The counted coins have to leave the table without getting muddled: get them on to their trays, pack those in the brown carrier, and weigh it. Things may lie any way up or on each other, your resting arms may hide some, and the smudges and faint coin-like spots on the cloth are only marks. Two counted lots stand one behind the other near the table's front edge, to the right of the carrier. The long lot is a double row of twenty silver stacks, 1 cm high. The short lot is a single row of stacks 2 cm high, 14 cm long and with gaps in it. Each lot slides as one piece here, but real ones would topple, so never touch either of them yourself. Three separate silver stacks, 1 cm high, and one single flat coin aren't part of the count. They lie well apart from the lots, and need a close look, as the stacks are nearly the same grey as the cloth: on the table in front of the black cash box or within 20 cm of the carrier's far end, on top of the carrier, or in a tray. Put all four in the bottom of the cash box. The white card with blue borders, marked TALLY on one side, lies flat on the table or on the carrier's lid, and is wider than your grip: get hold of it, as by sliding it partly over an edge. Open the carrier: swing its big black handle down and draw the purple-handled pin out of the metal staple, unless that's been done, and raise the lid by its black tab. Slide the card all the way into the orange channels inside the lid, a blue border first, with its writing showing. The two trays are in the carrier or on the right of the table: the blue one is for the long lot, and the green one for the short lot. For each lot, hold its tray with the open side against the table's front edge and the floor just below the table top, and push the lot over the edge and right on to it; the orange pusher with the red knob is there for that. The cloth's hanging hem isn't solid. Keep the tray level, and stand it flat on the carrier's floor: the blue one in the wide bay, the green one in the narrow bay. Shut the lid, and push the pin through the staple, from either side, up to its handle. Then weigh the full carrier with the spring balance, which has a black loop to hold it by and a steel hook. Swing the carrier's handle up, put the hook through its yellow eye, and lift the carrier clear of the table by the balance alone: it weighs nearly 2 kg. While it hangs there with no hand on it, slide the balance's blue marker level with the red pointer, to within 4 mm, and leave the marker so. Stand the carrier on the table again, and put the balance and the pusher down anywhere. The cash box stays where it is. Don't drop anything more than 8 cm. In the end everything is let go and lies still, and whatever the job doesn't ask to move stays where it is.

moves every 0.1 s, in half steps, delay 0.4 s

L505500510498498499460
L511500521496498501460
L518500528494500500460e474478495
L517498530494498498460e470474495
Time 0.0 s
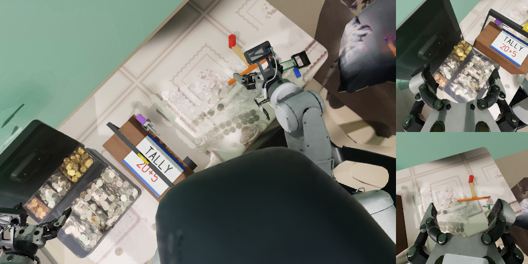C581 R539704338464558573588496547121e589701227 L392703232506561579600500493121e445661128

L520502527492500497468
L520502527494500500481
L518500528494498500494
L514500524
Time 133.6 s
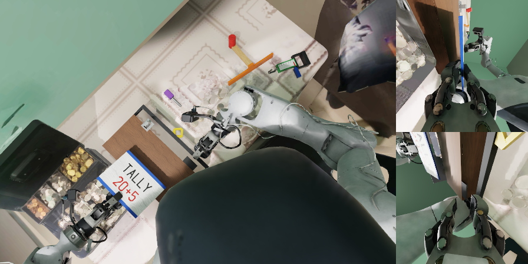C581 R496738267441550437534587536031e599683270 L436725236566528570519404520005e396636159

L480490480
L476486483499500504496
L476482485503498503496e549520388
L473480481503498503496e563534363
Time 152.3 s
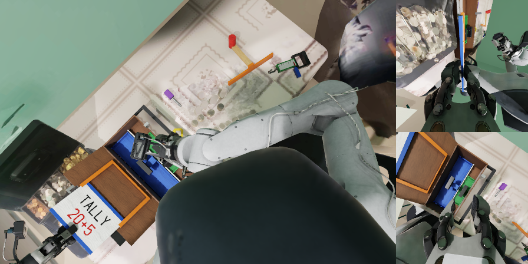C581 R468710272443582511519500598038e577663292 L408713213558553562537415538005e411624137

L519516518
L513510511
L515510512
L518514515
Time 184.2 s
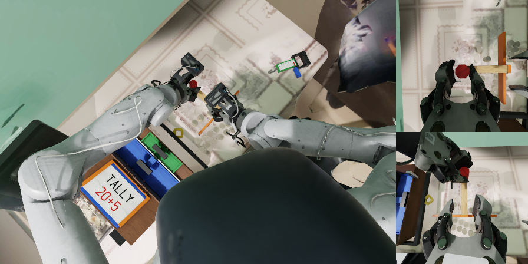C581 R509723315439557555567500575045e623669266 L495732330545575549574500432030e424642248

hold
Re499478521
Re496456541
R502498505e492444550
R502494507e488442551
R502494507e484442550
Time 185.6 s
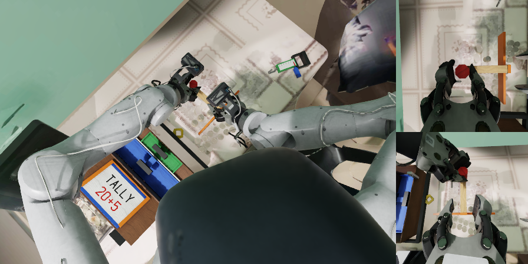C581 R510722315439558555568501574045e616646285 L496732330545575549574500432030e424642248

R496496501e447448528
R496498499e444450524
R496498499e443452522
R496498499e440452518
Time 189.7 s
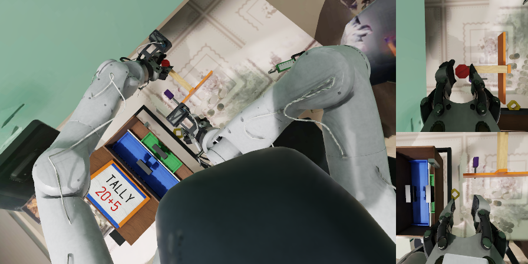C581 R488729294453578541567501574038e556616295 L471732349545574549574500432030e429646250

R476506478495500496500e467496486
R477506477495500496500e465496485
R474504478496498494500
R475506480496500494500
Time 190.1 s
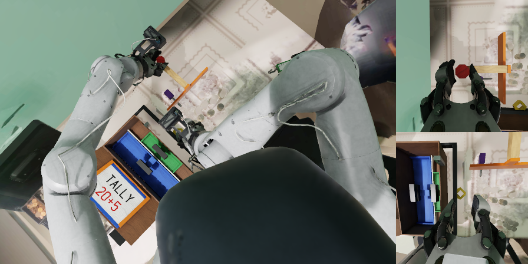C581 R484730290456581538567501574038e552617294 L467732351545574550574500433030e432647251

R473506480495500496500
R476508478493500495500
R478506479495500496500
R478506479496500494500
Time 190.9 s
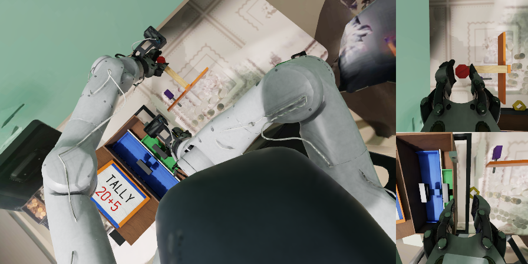C581 R476733282462587532568502573038e542618290 L467732351545574550574500433030e432647251

R479508477494500493500
R478506479496500494500
R476506478495500496500
R477506475493500495500
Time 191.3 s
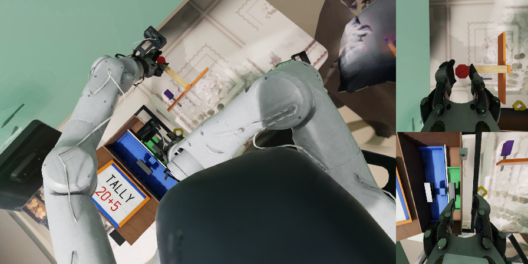C581 R471734278465589529568503573038e537618287 L467732351545574550574500433030e432647251

R477506477493500495500
R477506477496500494500e486520493
R478508479496500494500e488522493
R475508474493500495500
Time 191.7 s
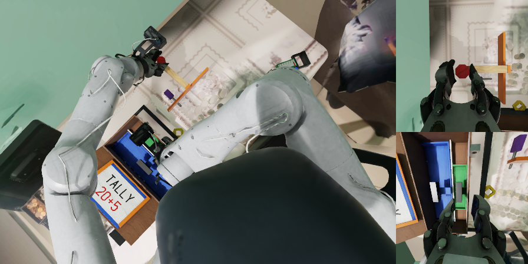C581 R467736274469592526568503573038e533620285 L467732351545574550574500433030e432647251

R476508478493500495500
R478506479495500496500
R486504486
R488504485497500497500
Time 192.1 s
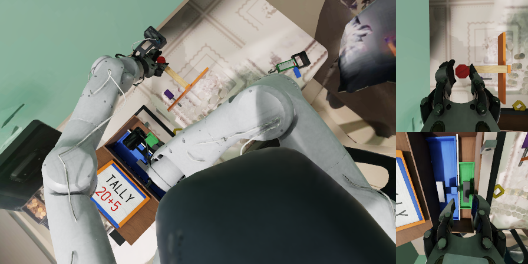C581 R463737270473594522568503573038e530623283 L467732351545574550574500433030e432647251

R488504485495500496500
R484504486495500496500e493518495
R484504486e495520496
R485504484496500499500
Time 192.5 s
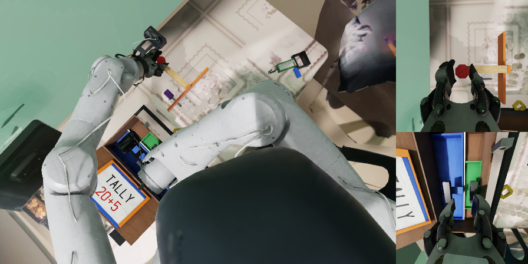C581 R460738267475595519568503573038e527625281 L467732351545574550574500433030e432647251

R488504485497500497500
R489504490
R491504490497500497500
R493504491
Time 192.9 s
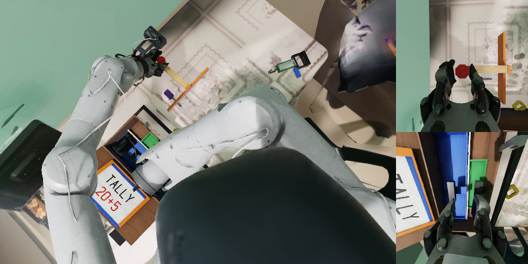C581 R457739265477596517569503573038e526627279 L467732351545574550574500433030e432647251

R491502495e500516500
R493502491498500499500e501518503
R493504489
R493504495497500497500
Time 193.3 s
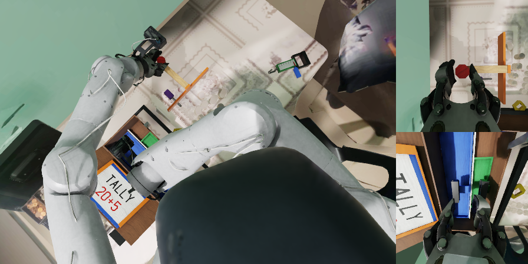C581 R455739263479597515569503573038e524628278 L467732351545574550574500433030e432647251

R492502493
R492502493
R493504491498500499500
R495504492
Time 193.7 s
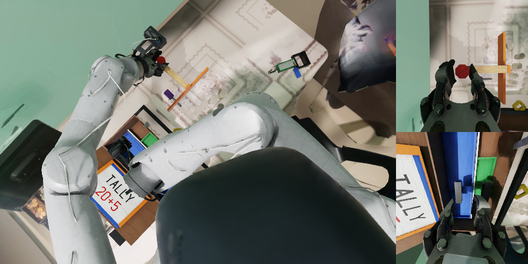C581 R454740261480597514569504573038e523630277 L467732351545574550574500433030e432647251

R492502493499500497500
R494502493e500516500
R495502496
R501502496
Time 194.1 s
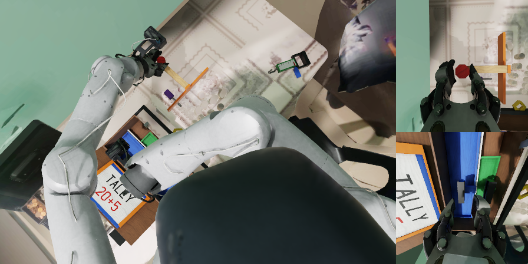C581 R452740260481597513569504573038e522631276 L467732351545574550574500433030e432647251

hold
hold
hold
hold
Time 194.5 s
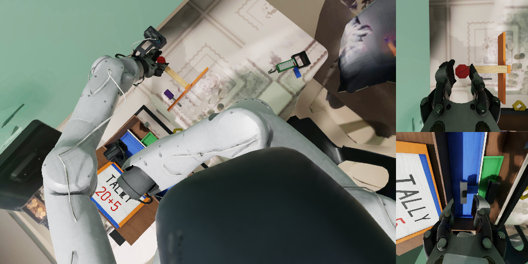C581 R451740259482598512568503573038e522633275 L467732351545574550574500433030e432647251

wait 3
R498518499
R498530499
R499534497
R499526497
R499522496
R499518497
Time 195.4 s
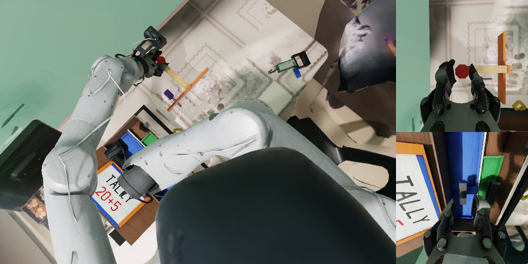C581 R451742259482598513569503573038e522634275 L467732351545574550574500433030e432647251

R501518496
R501516498
R499516497
R499514497
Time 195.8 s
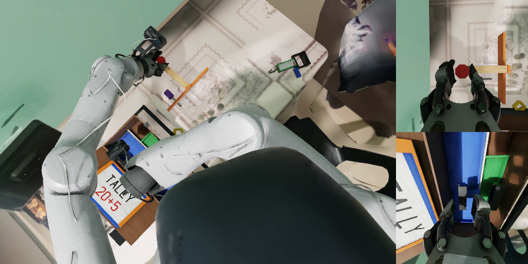C581 R451747259482598513569503573038e522639274 L467732351545574550574500433030e432647251

R499510496498500499462
R499504497498500499462
R498500499498500499475
R500500500500500500482
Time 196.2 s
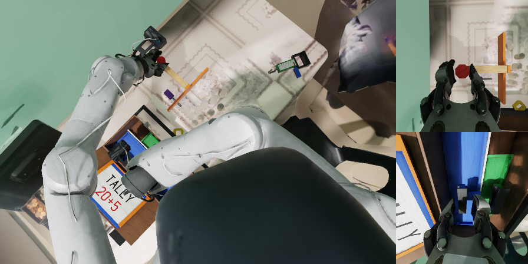C581 R451750259482598513569503573038e522641274 L467732351545574550574500433030e432647251

R500500500500500500482
R500500500500500500482
hold
hold
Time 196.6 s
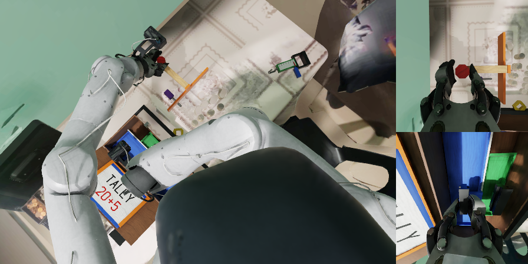C581 R451751259483598512569503573019e522642274 L467732351545574550574500433030e432647251

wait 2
R500470500
R500438500
R497416503
R497414503
R497416503
R497416503
R496448505
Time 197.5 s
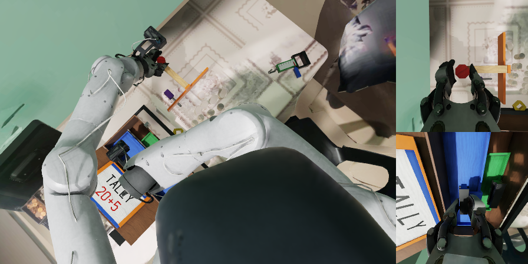C581 R452744259483598512569503572019e522637275 L467732351545574550574500433030e432647251

R496478505
R502498501
hold
Re499490497
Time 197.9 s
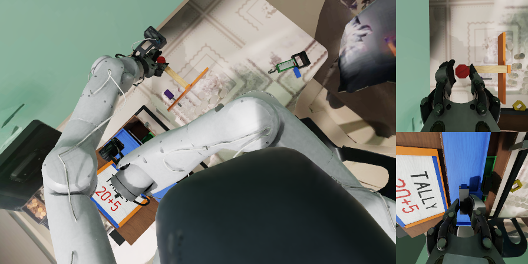C581 R451728259483598512569503572019e524628278 L467732351545574550574500433030e432647251

Re497490497
R499498504
hold
hold
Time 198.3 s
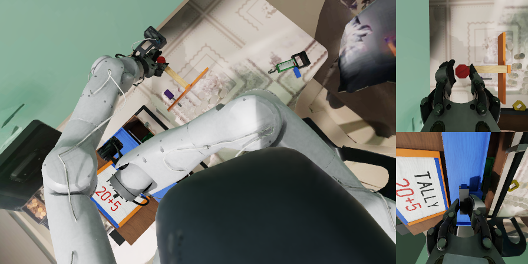C581 R451727259483598511569504572019e525626278 L467732351545574550574500433030e432647251

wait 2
R520484514500506500490
R543470528500512500490
R553462543500516500490
R535474532500512500490e525452513
R538478529500514500490e523446508
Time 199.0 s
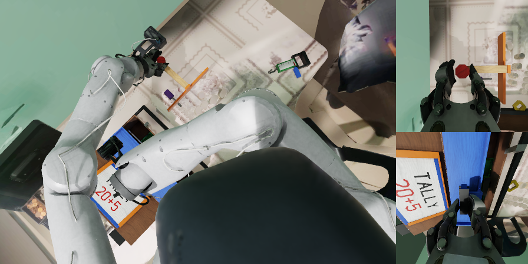C581 R452727259483598512569503572019e525625279 L467732351545574550574500433030e432647251

R553476541504516499490
R565476543503520499490
R543482528500514500490e529460508
R543490522500516500490e523456502
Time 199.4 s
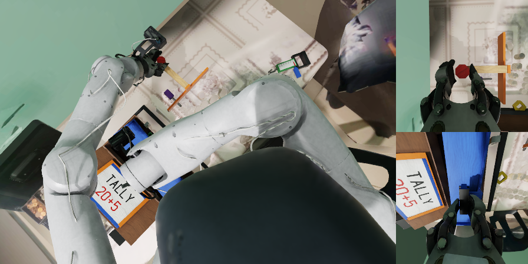C581 R460722264484598512576504565019e532619284 L467732351545574550574500433030e432647251

R558494534504522499490
R569498534503526499490
R570500530500528500490e535460504
R571502528500528500490e528448493
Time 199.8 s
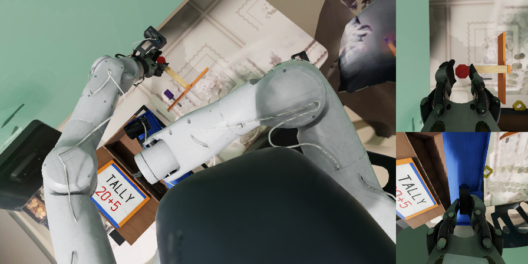C581 R470718270486598514583504556019e540613287 L467732351545574550574500433030e432647251

R568498536503526499490
R567500533503526499490
R570502530500528500490e532468499
R566504524500526500490e525468494
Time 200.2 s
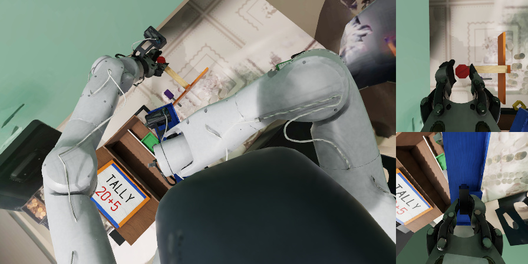C581 R483718275489598517592504540019e546607289 L467732351545574550574500433030e432647251

R568506525503528499490
R570510519501530498490
R563510514499524497490
R560514511500526500490
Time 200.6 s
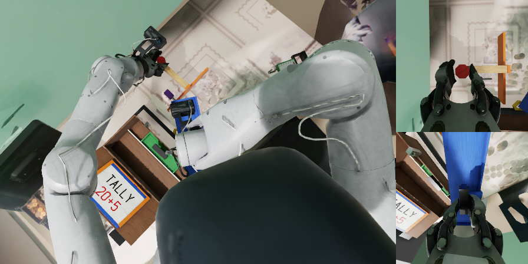C581 R496719280492598519598503522019e552601289 L467732351545574550574500433030e432647251

R566520507500532500490
R561520503498526499490
R558524498498524499490
R564528494500530500490
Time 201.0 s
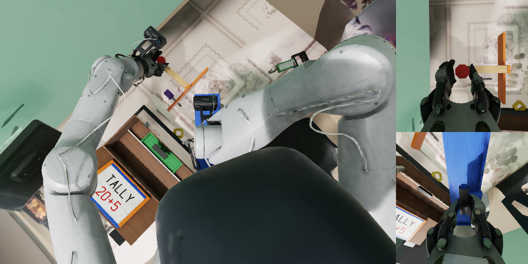C581 R508721284497598521600503503019e558599290 L467732351545574550574500433030e432647251

R557526491499526497490
R556528486499524497490
R560532488500528500490
R560532482496526499490
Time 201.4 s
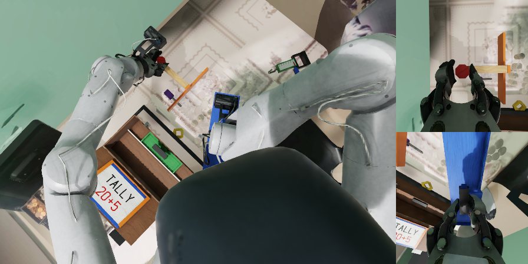C581 R520725285500598521598504483019e563600292 L467732351545574550574500433030e432647251

R558530476496524499490
R561532473498524499490
R569534468499526497490
R544522478499516497490
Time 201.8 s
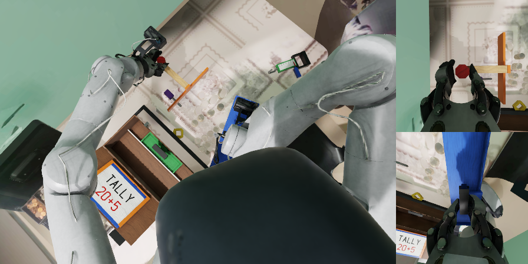C581 R531730283504598521594504465019e567604294 L467732351545574550574500433030e432647251

R541522470496512499490
R547526466500516500490
R562532452498518499490
R543522465496512499490
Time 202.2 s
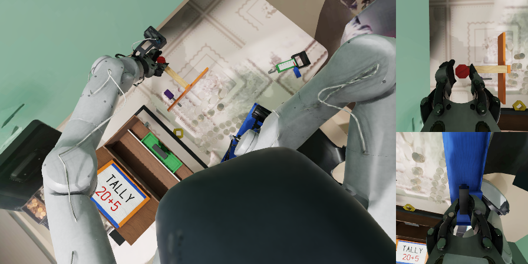C581 R542736279508598520587503450019e572610297 L467732351545574550574500433030e432647251

R539526470497510497490
R532530476500510500490
R534534472498508499490
R528528476498508499490
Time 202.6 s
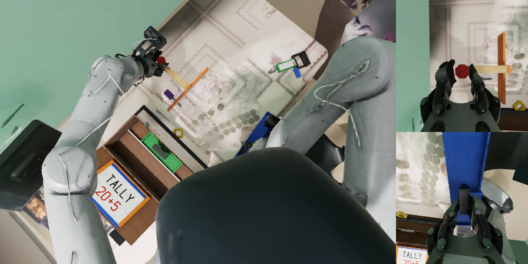C581 R550741273509598519581504442019e574616298 L467732351545574550574500433030e432647251

R517516487
R508516495
R500520500
R500522500
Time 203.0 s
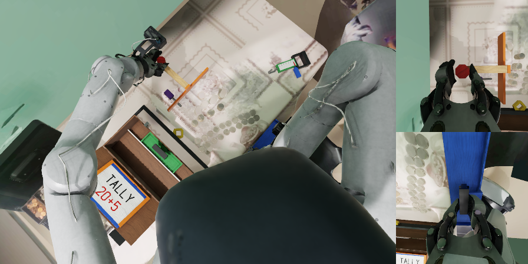C581 R556746268510598518577504437019e575622299 L467732351545574550574500433030e432647251

R498518499
R500516500
R499516497
R499516497
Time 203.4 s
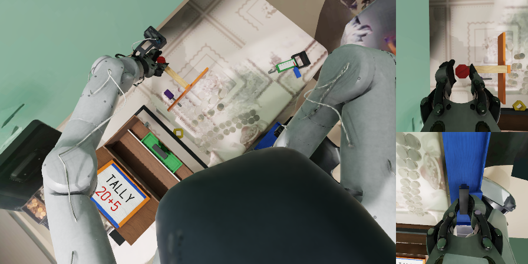C581 R558750267511598518576503435019e575626300 L467732351545574550574500433030e432647251

R498512499
R498506499
Re508506501
Re508506501
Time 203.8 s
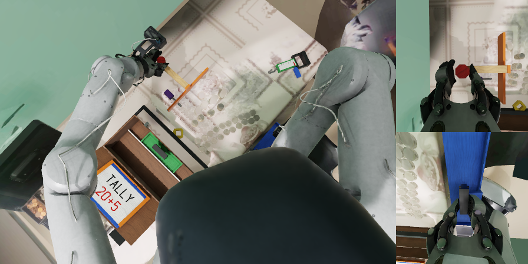C581 R557753267511598518576503435019e574628300 L467732351545574550574500433030e432647251

hold
hold
hold
hold
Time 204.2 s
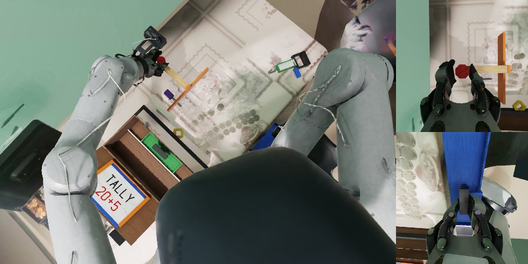C581 R557754267511598518576503435019e574630300 L467732351545574550574500433030e432647251

hold
L510502495
L521502490
L526500486
L526498488
L526498488
L526498488
